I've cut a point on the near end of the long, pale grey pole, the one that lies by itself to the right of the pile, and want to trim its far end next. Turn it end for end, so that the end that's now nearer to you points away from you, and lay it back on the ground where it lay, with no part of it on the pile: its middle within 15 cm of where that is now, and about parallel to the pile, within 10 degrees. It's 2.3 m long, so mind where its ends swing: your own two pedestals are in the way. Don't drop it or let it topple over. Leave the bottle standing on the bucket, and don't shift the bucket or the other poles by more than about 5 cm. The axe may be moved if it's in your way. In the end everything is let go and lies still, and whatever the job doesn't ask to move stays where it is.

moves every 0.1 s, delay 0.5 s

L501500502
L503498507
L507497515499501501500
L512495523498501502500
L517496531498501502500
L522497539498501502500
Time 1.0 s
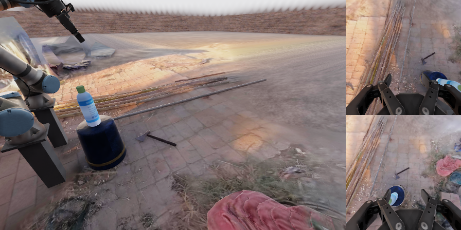C532 R402519428540588526553501415088 L338522540542588523552498415088

L527500547497502503500
L533504553496502503500
L540511557496502504500
L547519561497502504500
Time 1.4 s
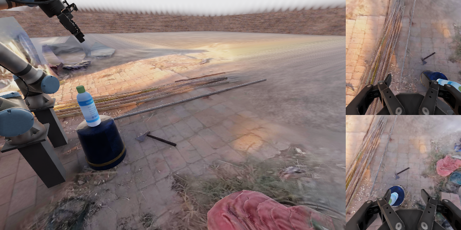C532 R402519428540588526553501415088 L341521546541589521551497414088

L555528563497503505500
L561539564497503505500
L568550561497503505500
L573562558497503506500
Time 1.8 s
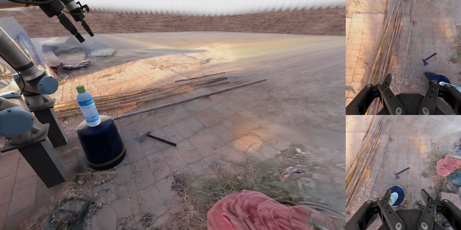C532 R402519428540588526553501415088 L351522563538591517549495413088

L577573552497503506500
L579584545497503506500
L579594536497503506500
L578602527498503506500
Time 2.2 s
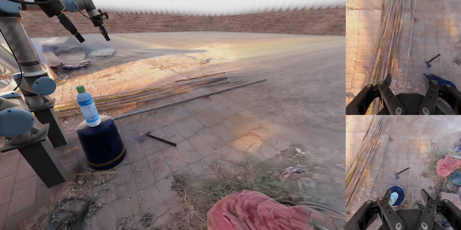C532 R402519428540588526553501415088 L372533586532594512547495412088

L576609518498503506500
L571614508499503506500
L565616500499503506500
L558615491499503506500
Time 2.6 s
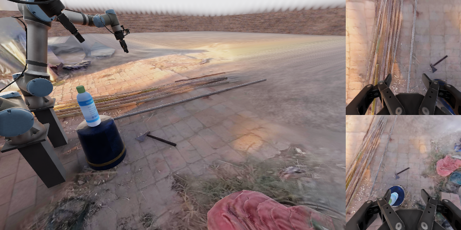C532 R402519428540588526553501415088 L400561605526596507544495410088

L550611485499503505500
L542606480499503505500
L534598477500503504500
L527587477500502504500
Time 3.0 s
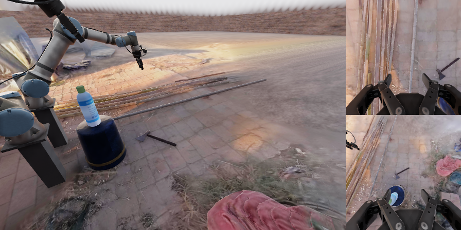C532 R402519428540588526553501415088 L427601610518598504540496409088

L520574477500502503500
L515560481500501503500
L510545484
L506527491
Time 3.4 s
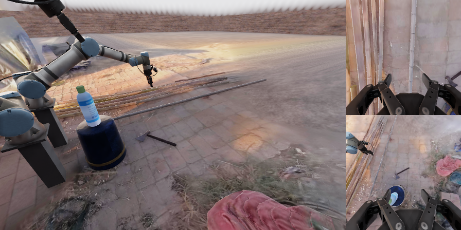C532 R402519428540588526553501415088 L445641605511599502537498407088

L503512496
L501503499
hold
hold
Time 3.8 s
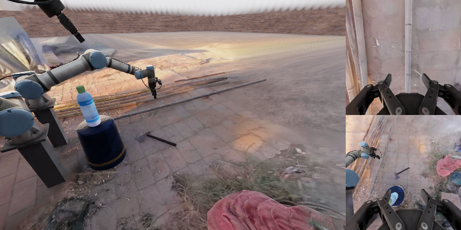C532 R402519428540588526553501415088 L452667597507600502535499406088

hold
hold
L501506500500501500492
L501512500500501500492
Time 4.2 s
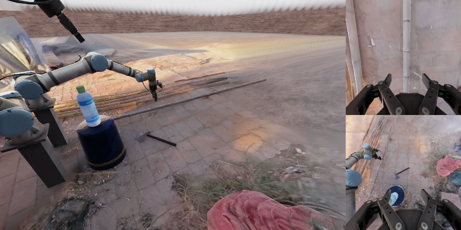C532 R402519428540588526553501415088 L453672595507600502535499406088

L501517500501501500493
L500516499
L500516499500500500491
L500518499499500500491
L500519500500500499491
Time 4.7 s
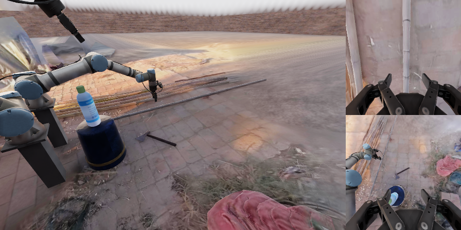C532 R402519428540588526553501415088 L453673595507600502535500406083

L500518500
L499515500
L499516500500500500491
L500515500500500500491
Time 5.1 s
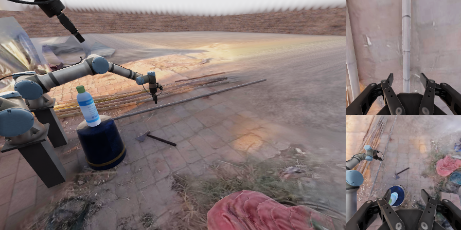C532 R402519428540588526553501415088 L453678595507600503534500406075

L500516500500500500492
L500515500
L499514500
L500510500
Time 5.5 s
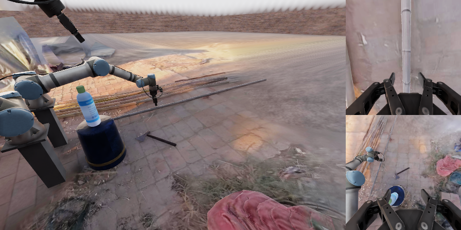C532 R402519428540588526553501415088 L453684595508600503534500406069

L500509500500500500492
L500509500500500500492
L500511500500500500493
L500510500
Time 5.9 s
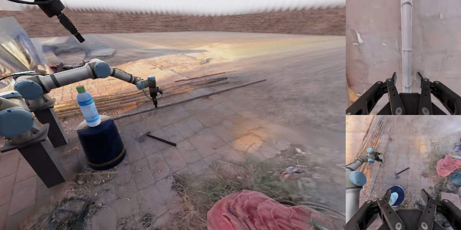C532 R402519428540588526553501415088 L453689595508600503534500406061

L500509500
L500507500
L500507500
L500506500
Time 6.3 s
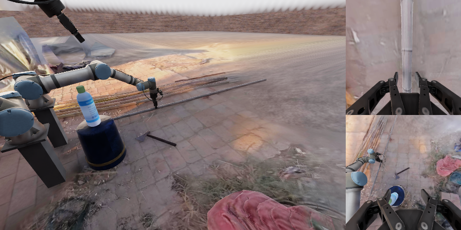C532 R402519428540588526553501415088 L453692595508600503534500406053

L499506499
L500505500
L500504500
L499503499500500500460
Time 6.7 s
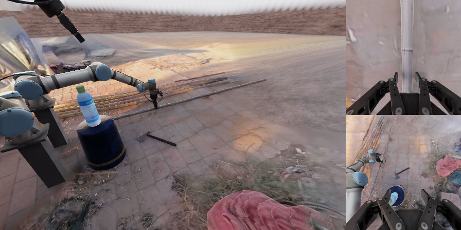C532 R402519428540588526553501415088 L453694595508600503534500406053

L499500499500500500460
L499499499499500500460
L501496501500500500465
L501495502500500500473
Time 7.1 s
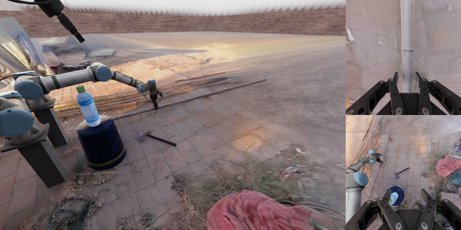C532 R402519428540588526553501415088 L453696595508600503534500406053

L501495502500500500473
L501494501500500500473
L501493502
L501492502
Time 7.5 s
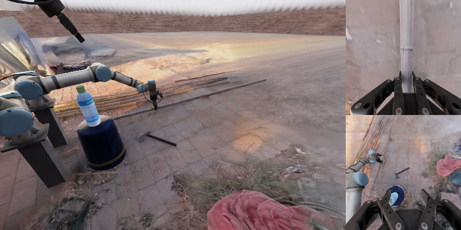C532 R402519428540588526553501415088 L453697594508600503534500406028

L502492501500500501490
L502493501
L502495501
hold
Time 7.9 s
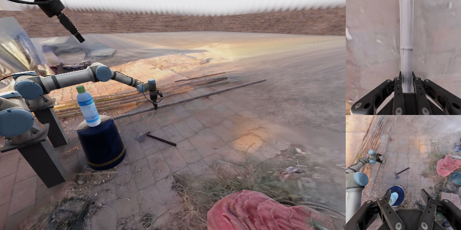C532 R402519428540588526553501415088 L453696594508600502534500406028

hold
L497500499
L493500498
L488499496
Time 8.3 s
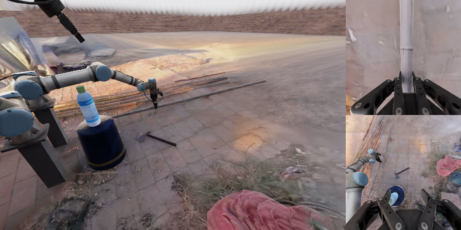C532 R402519428540588526553501415088 L453694595507600503534500406028

L486497497
L485498496
L487498497
L487498497
L486497497
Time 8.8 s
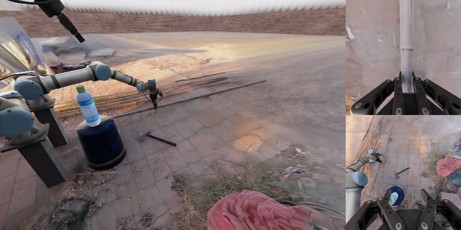C532 R402519428540588526553501415088 L451694594506600502534500406028

L485497497
L485497497
L486498497
L486498497
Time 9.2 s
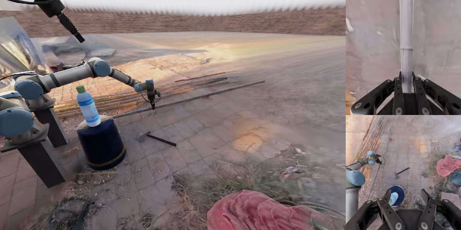C532 R402519428540588526553501415088 L446694592506600502534500406028

L486498497
L486497497
L486497496
L485498496
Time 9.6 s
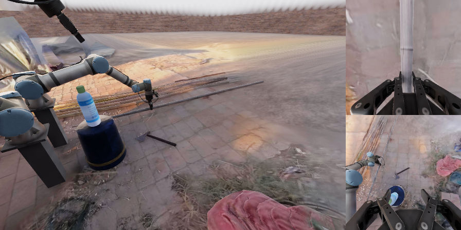C532 R402519428540588526553501415088 L441694590506600502534500406028

L485498496
L485498497
L490497499
L490498498
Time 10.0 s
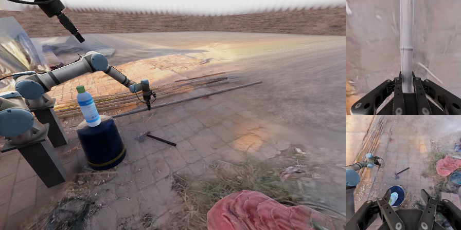C532 R402519428540588526553501415088 L435694588506600502534500406028

L489498498
L485498496
L485498497
L485498496
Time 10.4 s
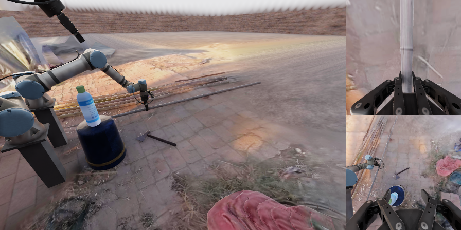C532 R402519428540588526553501415088 L430694586506600502534500406028

L485498496
L490497498
L490498498
L489498498
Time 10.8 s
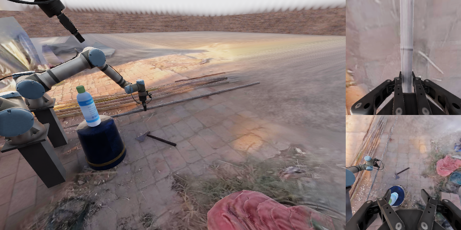C532 R402519428540588526553501415088 L425694584506600502534500406028

L485498496
L485498497
L485498496
L485498496
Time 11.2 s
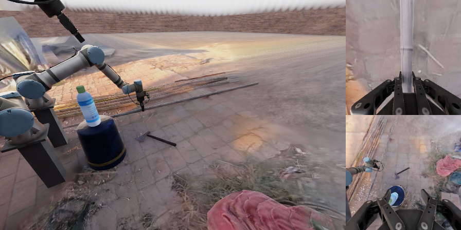C532 R402519428540588526553501415088 L420694582506600502534500406028

L490498498
L490498498
L489498498500500501490
L485498496
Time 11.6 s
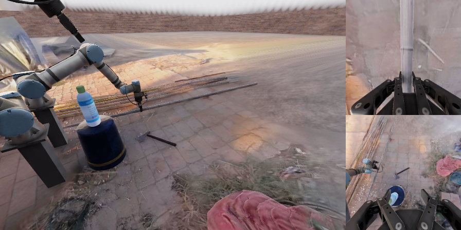C532 R402519428540588526553501415088 L415694581506600502534500406028

L485498497
L484499496
L485499496
L490499498
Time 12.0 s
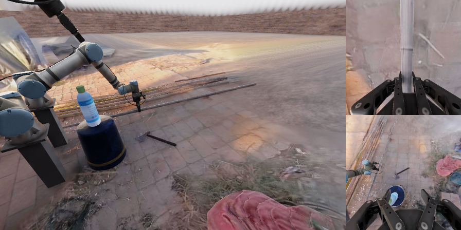C532 R402519428540588526553501415088 L411694579506600502534500406028

L490498498
L488498498
L484498496
L485498496
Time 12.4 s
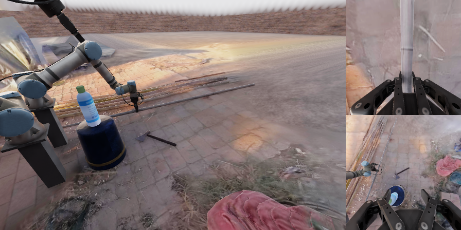C532 R402519428540588526553501415088 L405694577505600502534500406028

L485498496
L485499496
L490499498
L490499498
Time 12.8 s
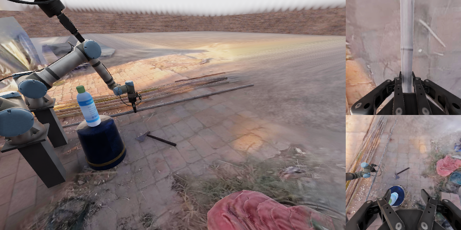C532 R402519428540588526553501415088 L401695575505600502534500406028

L489498498
L485498496
L485498496
L485499496
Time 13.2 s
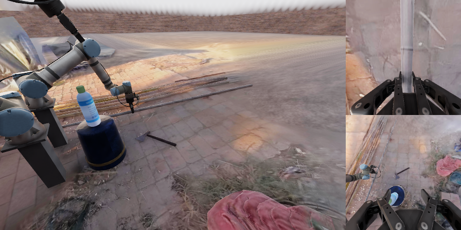C532 R402519428540588526553501415088 L395695573505600502534500406028

L485499496
L490499498
L490498498
L489498498
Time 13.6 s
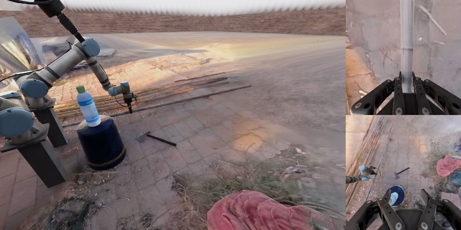C532 R402519428540588526553501415088 L391695572505600502534500406028

L485499496
L485499496
L484499496
L485498496
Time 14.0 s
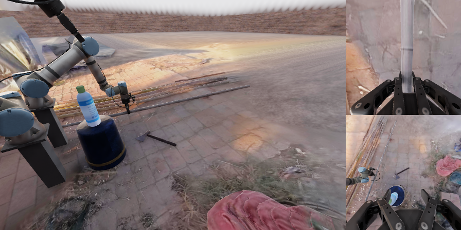C532 R402519428540588526553501415088 L386695570505600502534500406028

L490499498
L490499498
L488499497
L485499496
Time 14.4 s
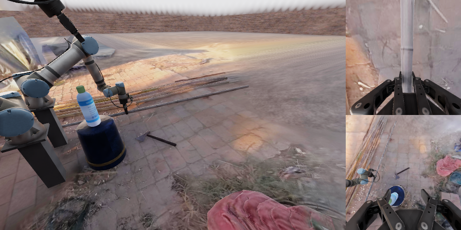C532 R402519428540588526553501415088 L381695568505600502534500406028

L487499497
L489499497
L490499497
L491498498
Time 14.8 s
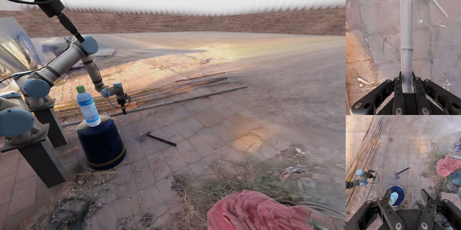C532 R402519428540588526553501415088 L376695566505600502534500406028

L492498499500500501490
L493499499
L493499499
L493500498
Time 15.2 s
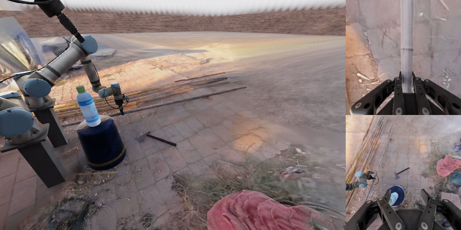C532 R402519428540588526553501415088 L372695565505600502534500406028

L494499499
L495499500
L495499500
L495499500
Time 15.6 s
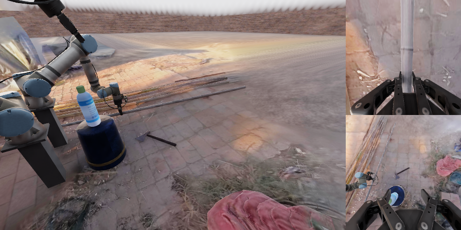C532 R402519428540588526553501415088 L369695564505600502534500406028

L496499500
L496499500
L497499500
L497499500
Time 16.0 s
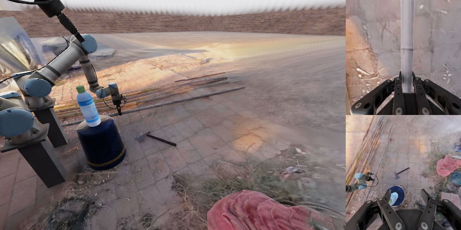C532 R402519428540588526553501415088 L367695563504600502534500406028

L498499500
L498499501
L498499501
L497499501
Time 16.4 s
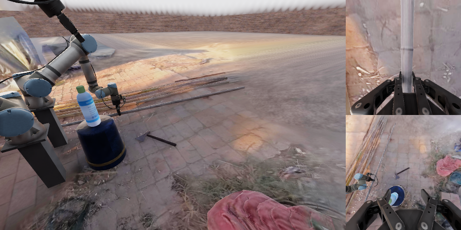C532 R402519428540588526553501415088 L365695562504600502534500406028

L497499500
L497499500
L498499500
L498499501
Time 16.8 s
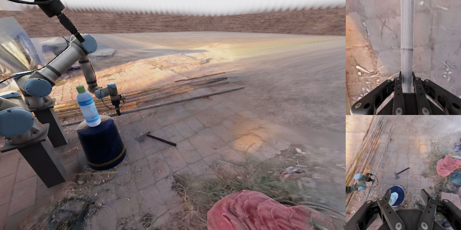C532 R402519428540588526553501415088 L364695562504600502534500406028

L497499501
L498499501
hold
hold
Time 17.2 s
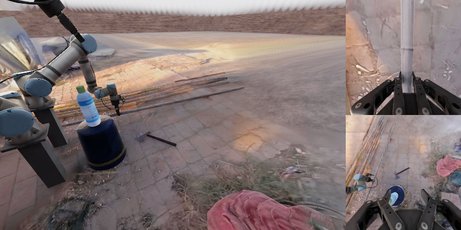C532 R402519428540588526553501415088 L363695562504600502534500406028

hold
hold
L500500501
L500501500
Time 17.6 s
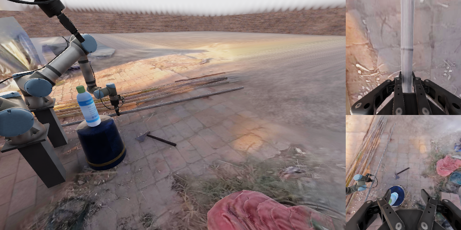C532 R402519428540588526553501415088 L362695561504600502534500406028

L500502500
L500502500
L500503500
L500504500
L500505500
L499503500
L499503499
L499503499500500499490
L500504499
